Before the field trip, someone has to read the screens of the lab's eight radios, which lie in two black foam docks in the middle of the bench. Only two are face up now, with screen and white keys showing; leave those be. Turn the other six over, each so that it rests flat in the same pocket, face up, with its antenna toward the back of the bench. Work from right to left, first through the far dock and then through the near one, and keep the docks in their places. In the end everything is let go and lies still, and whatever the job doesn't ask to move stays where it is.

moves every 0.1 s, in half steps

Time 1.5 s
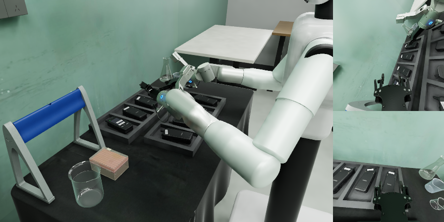C530 R495642566421544542542489590065e626617529 L480614491452520585562577516053e554600366

R492514499482518486500 L531464540480518519500
R489504495487512492500 L527464535488514514500
R490502497487512494500 L522466533488514514500
R496510501485516490500 L527470537482516516500
R494504497487514492500 L525464535486514516500
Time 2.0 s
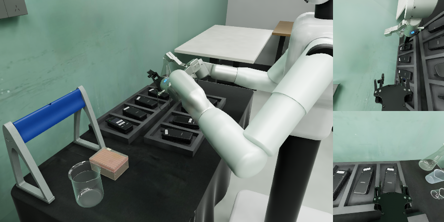C530 R494645566433558546554495584065e616616523 L487606500461529588550586494053e547596370

R494502497489512493500e471486496 L520470530488512514500
R496506499489510491500e474484501 L519478524487512512500
R496504501491508493500 L517478522491510509500
R496500499491508495500 L514482518493508509500
R498502498493506495500 L512486515493508507500
